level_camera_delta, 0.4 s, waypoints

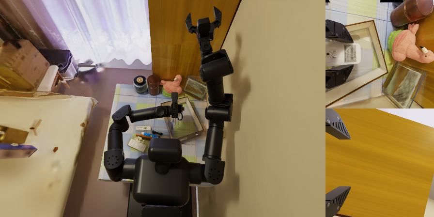R 200 536 819, -5 -13 99, 96 -27 2, 108. L 134 1210 613, 10 90 43, 99 -10 -3, 56. Camera 1429, 2 89 45, 100 -2 0

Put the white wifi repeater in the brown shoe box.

R500500500500500500500 L502605509499497501460
